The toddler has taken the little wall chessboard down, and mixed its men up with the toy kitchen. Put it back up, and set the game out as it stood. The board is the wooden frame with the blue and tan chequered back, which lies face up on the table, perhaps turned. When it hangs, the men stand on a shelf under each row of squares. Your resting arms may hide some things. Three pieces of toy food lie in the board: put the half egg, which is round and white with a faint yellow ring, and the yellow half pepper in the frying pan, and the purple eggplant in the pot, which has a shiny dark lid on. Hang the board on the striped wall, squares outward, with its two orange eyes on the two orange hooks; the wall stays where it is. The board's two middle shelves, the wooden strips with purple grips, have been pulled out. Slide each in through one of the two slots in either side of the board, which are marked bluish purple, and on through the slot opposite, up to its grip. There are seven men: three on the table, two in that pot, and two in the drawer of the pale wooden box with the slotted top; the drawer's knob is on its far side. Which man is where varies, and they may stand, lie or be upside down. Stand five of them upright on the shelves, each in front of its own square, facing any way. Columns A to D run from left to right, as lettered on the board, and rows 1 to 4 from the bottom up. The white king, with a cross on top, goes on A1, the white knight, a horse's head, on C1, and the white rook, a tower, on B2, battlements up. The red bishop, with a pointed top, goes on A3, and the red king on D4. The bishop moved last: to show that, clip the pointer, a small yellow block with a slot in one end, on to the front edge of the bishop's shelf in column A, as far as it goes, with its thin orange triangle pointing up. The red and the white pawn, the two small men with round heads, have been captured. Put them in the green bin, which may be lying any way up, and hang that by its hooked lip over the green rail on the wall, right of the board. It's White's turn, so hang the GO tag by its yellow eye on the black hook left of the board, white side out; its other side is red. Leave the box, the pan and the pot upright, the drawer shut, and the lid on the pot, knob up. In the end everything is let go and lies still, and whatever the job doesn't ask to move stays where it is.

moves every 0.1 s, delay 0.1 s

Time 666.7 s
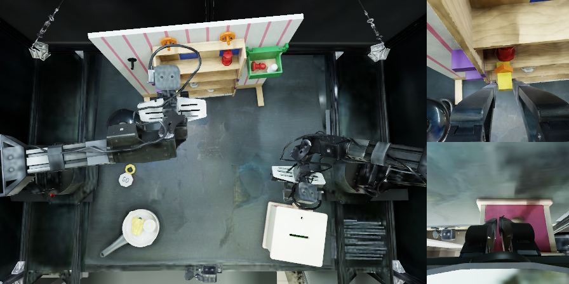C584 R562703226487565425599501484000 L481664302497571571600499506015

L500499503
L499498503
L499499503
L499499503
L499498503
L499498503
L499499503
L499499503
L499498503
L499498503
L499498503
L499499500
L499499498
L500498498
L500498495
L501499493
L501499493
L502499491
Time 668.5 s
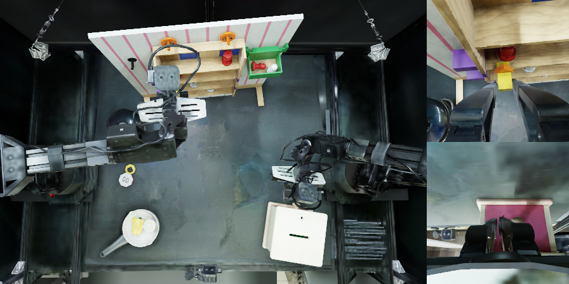C584 R562703226487565425599501484000 L480664301496571571600499506015

L502500489
L502500490
L502500492
L502500494
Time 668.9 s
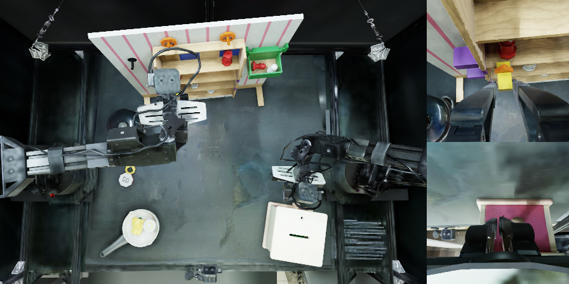C584 R562703226487565425599501484000 L480664300496570571600499507015

L501500494
L501500495
L502500494
L502500494
L501500494
L502500494
L502500495
L501500495
L502500494
L501500494
L501500495
L502500494
L501500494
L501499495
L501500495
L502501494
L502500495
L501500494
L501500497
L501500500
L501500501
L501500503
L499499505
L500499506
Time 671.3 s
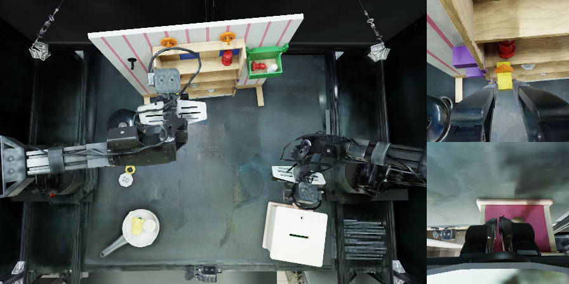C584 R562703226487565425599501484000 L480664301496570571600499506015

L499499506
L499499508
L499499505
L499499504
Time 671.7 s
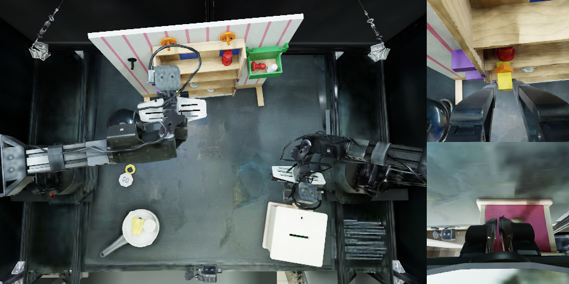C584 R562703226487565425599501484000 L481664302497571571600499506015

L499499504
L499498505
L498499505
L499499504
L499499505
L499499504
L499499504
L498499505
L499499504
L498499504
L499499504
L499498504500499500514
L499499504501500500514
L499499503501500500512
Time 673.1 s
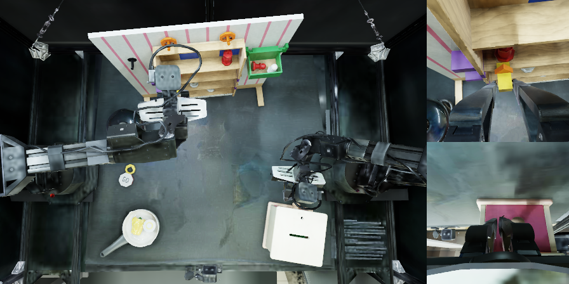C584 R562703226487565425599501484000 L480663303496570571600499506026

hold
L501501495
L501501495
L500500495
L501500495
L501501495
L501501495
L500500495
L500501495
L501501495
L501501495
L500500495
L500500495
L501501495
L501501495
L501501495
L501501495
L501499490
L501497485
L501494481
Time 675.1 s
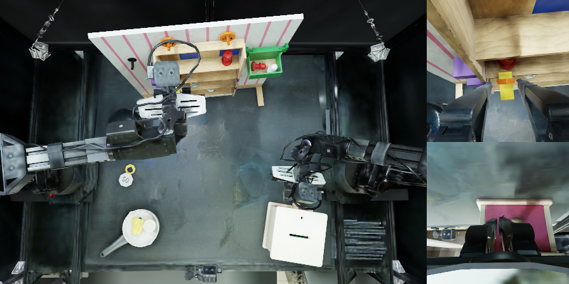C584 R562703226487565425599501484000 L480663303496570571600500506028

L502493477
L503489471
L504485465
L498490458496501498500
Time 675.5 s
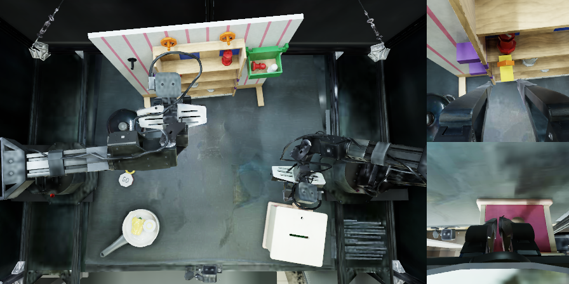C584 R562703226487565425599501484000 L480661295495569572600501506028

L493498454494503499500
L492500468495502499500
L486510474493503500500
L479519476490504501500
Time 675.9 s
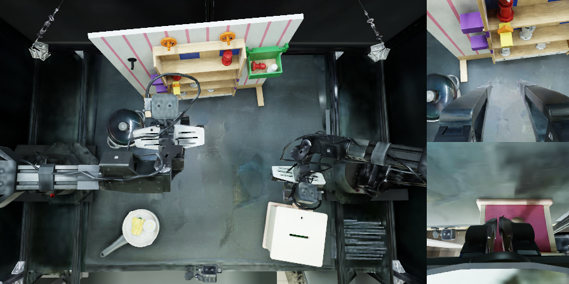C584 R562703226487565425599501484000 L478662284497574568600501503028

L474525474488505502500
L482518480491504501500
L482519478491505501531
L478522476490506502531
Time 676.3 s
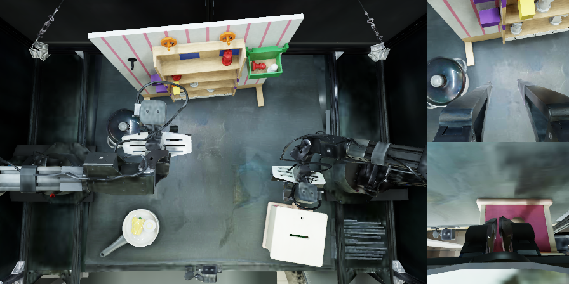C584 R562703226487565425599501484000 L471668278499581559600502499040

L474526472488507503519
L482519478491505502500
L481520478491505502500
L477524476490505503500
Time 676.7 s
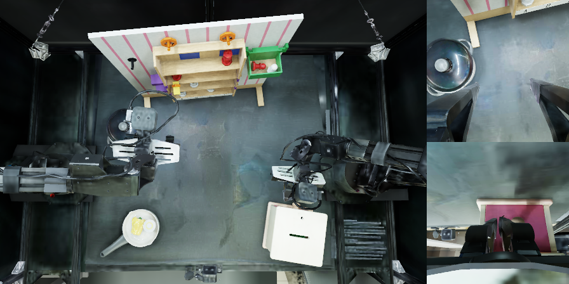C584 R562703226487565425599501484000 L464675272501587550600503493058

L474528472488506503500
L481521479491505502500
L480522479491505502500
L477524476490506503500
